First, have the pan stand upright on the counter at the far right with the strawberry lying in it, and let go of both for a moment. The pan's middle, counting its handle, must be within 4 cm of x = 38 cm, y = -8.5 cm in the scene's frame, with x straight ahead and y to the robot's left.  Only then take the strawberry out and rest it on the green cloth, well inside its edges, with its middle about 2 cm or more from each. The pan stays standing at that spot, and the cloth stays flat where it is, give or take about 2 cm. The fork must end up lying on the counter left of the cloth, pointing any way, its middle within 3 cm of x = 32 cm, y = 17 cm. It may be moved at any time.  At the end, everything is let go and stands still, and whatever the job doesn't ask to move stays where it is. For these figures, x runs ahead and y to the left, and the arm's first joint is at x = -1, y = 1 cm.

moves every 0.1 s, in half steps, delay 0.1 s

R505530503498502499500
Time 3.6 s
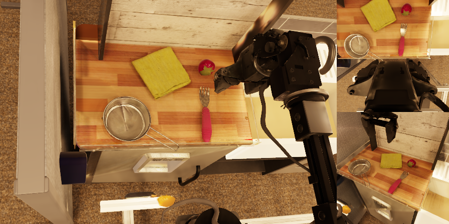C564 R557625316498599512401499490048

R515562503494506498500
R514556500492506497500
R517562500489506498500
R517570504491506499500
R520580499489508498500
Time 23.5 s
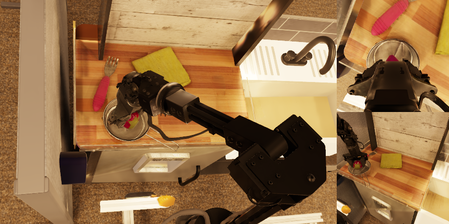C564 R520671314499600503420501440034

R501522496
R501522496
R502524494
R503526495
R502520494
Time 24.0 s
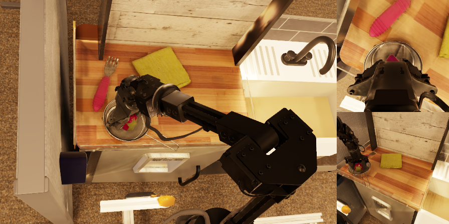C564 R520674314499600503420501440034

R501514496498500499514
R502510497498500499510
R502510497500500500506
R501510496
R501508496
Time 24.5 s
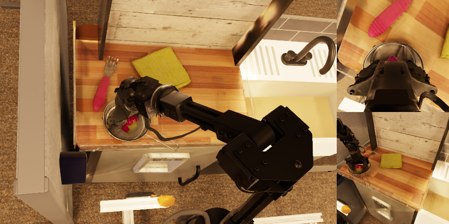C564 R520676314499600503420501440044

R502506497
R499504497
hold
hold
hold
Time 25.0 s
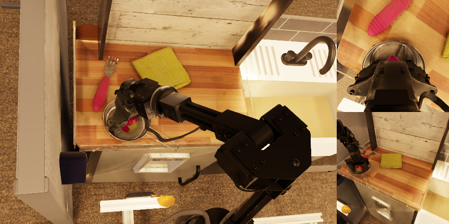C564 R520676314499600502420501439044

hold
R502464501
R502428501
R509426497502494501500
R517438497504486505500
R532460488501474503500
R542474485502466501500
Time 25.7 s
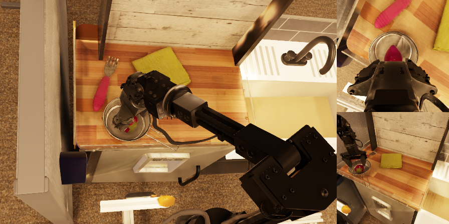C564 R522666312499600502426501433044

R551486479501466498500
R545488480500470500500
R533490486500482500500
R527494489502482501500
R525496488500476500500
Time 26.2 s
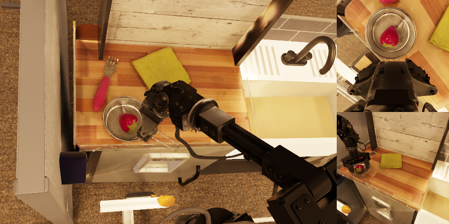C564 R532664307499600502449501414044

R522496493500484500500
R514502497
R510506500
R508510498
R507510500
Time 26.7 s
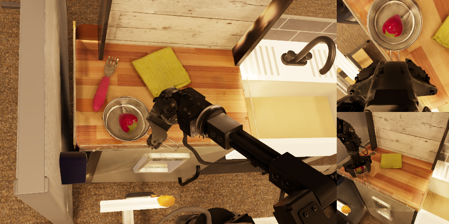C564 R535665305500600501455501411044

R507512500
R507508500
R504504501
hold
hold
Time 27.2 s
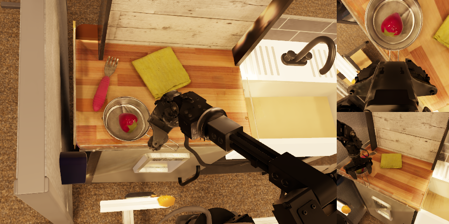C564 R536666305499600502455501411044

hold
R505516503
R507530504
R507532500
R504528498
R501514498500502500460
R500504500500502500460
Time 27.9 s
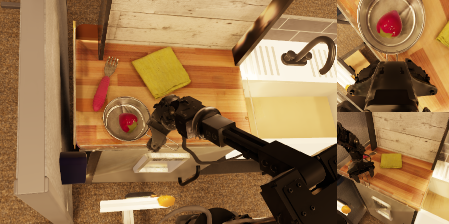C564 R536672306499600503455502411038

R502502501500500500470
R504502501500500500482
R504502501500502500482
R503502499498502499482
R502478501
R502456501
R502450501
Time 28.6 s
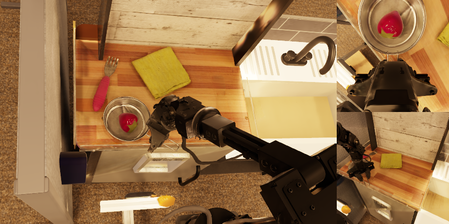C564 R537671304500600499454499411019

R497452505
R496468507506498502490
R496482507
R498488503
R497488505
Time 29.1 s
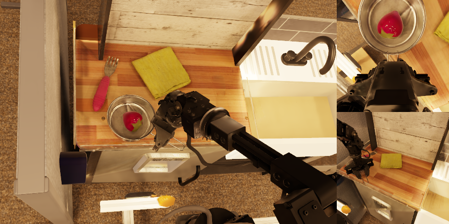C564 R537666304500600500454500411019

R495488504
R497488505
R498492503
R499496502
hold
hold
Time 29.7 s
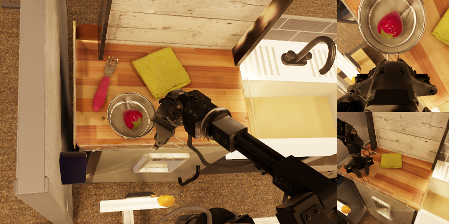C564 R537665305499600501454501411019

hold
hold
R523500520500502500490
R547500537500504500490
R541500532500508500490
R543504529498508499490
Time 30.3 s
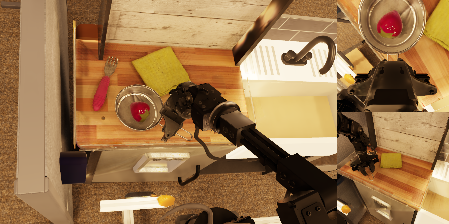C564 R543663310498600504452503412019

R552508538496506499490
R557506541496508499490
R560506540497510501490
R558508542497508501490
R557508541497510501490
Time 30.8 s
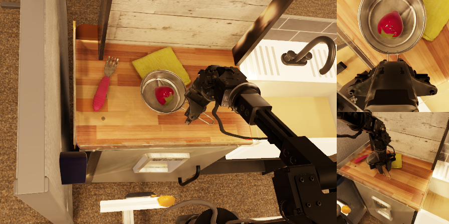C564 R555663321499600504450503413019

R555508540497508501490
R558510542497508501490
R556510538496508499490
R556510538497508501490
R558510542497508501490
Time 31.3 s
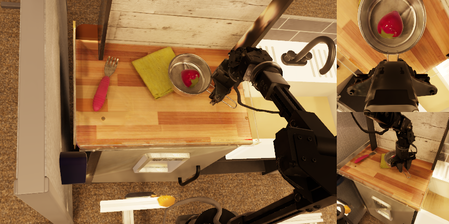C564 R569663332500600504446504416019

R557510541497508501490
R550516534496506502490
R540522527496506502490
R534524521496506502490
R523518513
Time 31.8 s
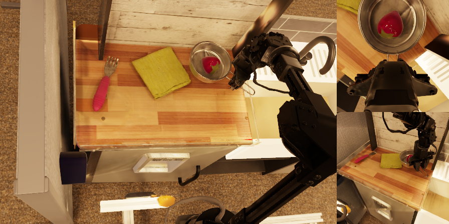C564 R580665341500600504442503418019

R513522506
R504528501
R503530499
R503526499
R503520499
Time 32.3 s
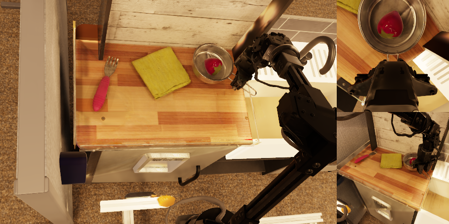C564 R582669341500600502442501418019

R501520498
R501524498
R501526498
R501522498
R501516498500500500522
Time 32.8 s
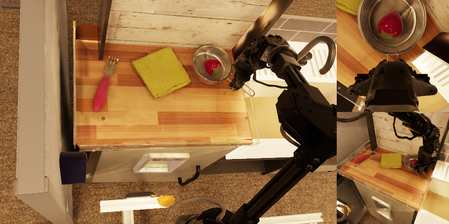C564 R582671342500600502442502418019

R499512497500500500522
R499510497499502502518
R499510497
R499510497
R501508498
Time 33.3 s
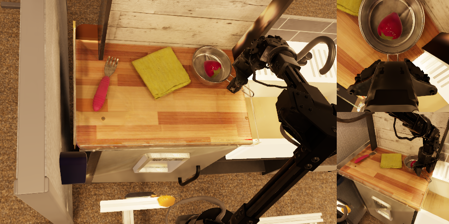C564 R582671342500600503442503419040

R499508497
R499506497
hold
hold
hold
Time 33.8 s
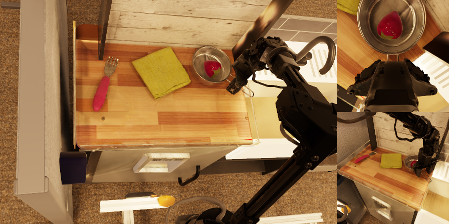C564 R582672342500600502442502419040

hold
R496470502
R492440504
R471442521500502500508
R455452542504504498508
R454470536503500499505
R455484530
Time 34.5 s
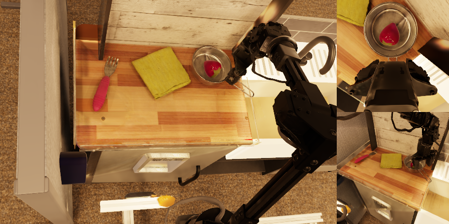C564 R576664347500600503441503420047

R462492527500502500500
R464496524
R466498518
R473498515498502499500
R481496511
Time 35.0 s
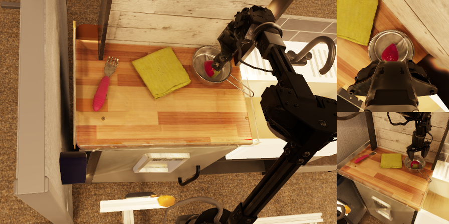C564 R570663352500600504438503421047

R487504508
R489506505
R493510503
R492512504
R491512503
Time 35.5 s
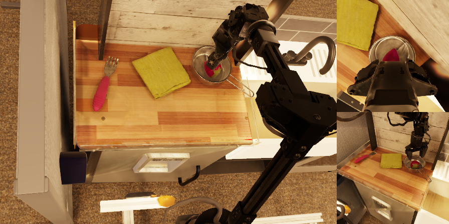C564 R568665352500600502438501421047

R491508506
R494502506
R495498504
R495496504
R497496505
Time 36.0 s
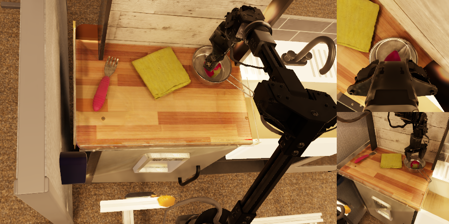C564 R567667352500600501438500421047

R498496503
R496498502
R498498503
hold
hold
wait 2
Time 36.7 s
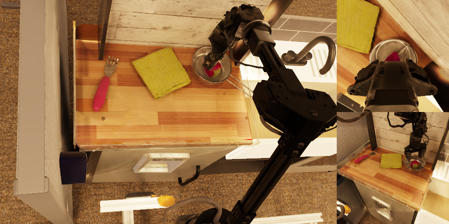C564 R567666353500600501438501421047

R502508497492500490500
R507516493482500480500
R504536491484498484500
R502552489490498493500
R505548489494500498500
R504538491
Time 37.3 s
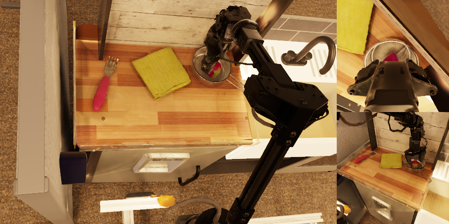C564 R568673353510599495439502421047

R504522491497500501495
R503510492497500501495
R503504495498500499492
R503504495497500501492
R503502495497500501492
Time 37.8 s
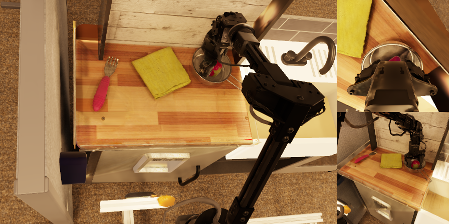C564 R568676353510599495439502421038

R501502496497502501492
R501504496497502501492
R499502497500500500492
R499502497500500500495
R499502497498500499506
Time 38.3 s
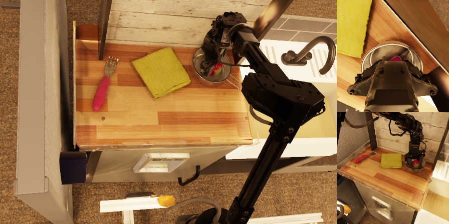C564 R568676353510599495439502421035

R498470499
R496436502
R497428505
R497428512506500502500
R498452511506500502500
